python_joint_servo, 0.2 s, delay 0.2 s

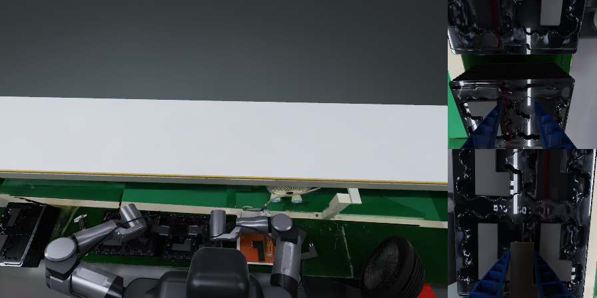R joints -73 -31 80 -105 116 -67 92, 266 58 119, -1 26 -97, 100 2 0, 31. L joints -73 95 -93 -125 -99 -56 -50, 258 344 160, 0 1 -100, -100 -1 0, 44. Camera 80 -49 1374, 49 3 -87, 6 -100 -1
right.servo_j([-1.270, -0.538, 1.396, -1.841, 2.020, -1.177, 1.609])
right.gripper.move(0.031)
left.servo_j([-1.266, 1.652, -1.617, -2.176, -1.721, -0.981, -0.866])
left.gripper.move(0.044)

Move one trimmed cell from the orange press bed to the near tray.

right.servo_j([-1.246, -0.518, 1.418, -1.796, 2.037, -1.149, 1.586])
right.gripper.move(0.017)
